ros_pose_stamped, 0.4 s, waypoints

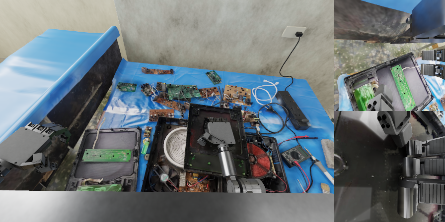R 461 -182 73, 25 28 -93, -87 49 -9, 0, tips -62 -85 119, -59 -90 114, -31 -92 92, -6 -90 64. L 296 415 215, -5 0 -100, 98 19 -5, 78, tips -58 69 138, -74 156 130, -52 182 130, -11 105 32. Base. Camera 59 0 762, 62 1 -78, 1 -100 -1
right_pose: {position: {x: 0.4609, y: -0.1824, z: 0.0733}, orientation: {x: -0.500, y: 0.845, z: 0.058, w: 0.183}}
right_gripper: {position: 0.0000}
right_thumb: {thumb_x: -0.0621, thumb_y: -0.0846, thumb_z: 0.1190}
right_index: {index_x: -0.0585, index_y: -0.0904, index_z: 0.1139}
right_middle: {middle_x: -0.0314, middle_y: -0.0918, middle_z: 0.0919}
right_ring: {ring_x: -0.0055, ring_y: -0.0902, ring_z: 0.0643}
left_pose: {position: {x: 0.2965, y: 0.4146, z: 0.2153}, orientation: {x: -0.638, y: -0.770, z: 0.017, w: 0.017}}
left_gripper: {position: 0.0777}
left_thumb: {thumb_x: -0.0584, thumb_y: 0.0691, thumb_z: 0.1380}
left_index: {index_x: -0.0742, index_y: 0.1561, index_z: 0.1296}
left_middle: {middle_x: -0.0522, middle_y: 0.1820, middle_z: 0.1298}
left_ring: {ring_x: -0.0111, ring_y: 0.1047, ring_z: 0.0321}
base: {forward: 0.0000, left: 0.0000, turn_left: 0.000}

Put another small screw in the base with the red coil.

right_pose: {position: {x: 0.4600, y: -0.1836, z: 0.0783}, orientation: {x: -0.500, y: 0.845, z: 0.056, w: 0.181}}
right_thumb: {thumb_x: -0.0618, thumb_y: -0.0844, thumb_z: 0.1190}
right_index: {index_x: -0.0584, index_y: -0.0900, index_z: 0.1133}
right_middle: {middle_x: -0.0314, middle_y: -0.0914, middle_z: 0.0913}
right_ring: {ring_x: -0.0056, ring_y: -0.0900, ring_z: 0.0638}
left_pose: {position: {x: 0.2964, y: 0.4145, z: 0.2153}, orientation: {x: -0.637, y: -0.771, z: 0.018, w: 0.016}}
left_gripper: {position: 0.0782}
left_thumb: {thumb_x: -0.0581, thumb_y: 0.0694, thumb_z: 0.1377}
left_index: {index_x: -0.0738, index_y: 0.1553, index_z: 0.1295}
left_middle: {middle_x: -0.0519, middle_y: 0.1812, middle_z: 0.1299}
left_ring: {ring_x: -0.0110, ring_y: 0.1047, ring_z: 0.0323}
